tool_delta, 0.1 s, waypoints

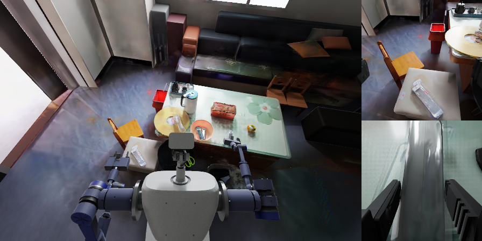R 538 1455 756, 17 74 65, 97 0 -25, 34. L -418 1176 489, -1 37 93, 100 4 0, 82. Camera 1504, 2 83 56, 100 -3 0

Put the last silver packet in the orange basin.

R547379457516484482493 L501500500500500500500
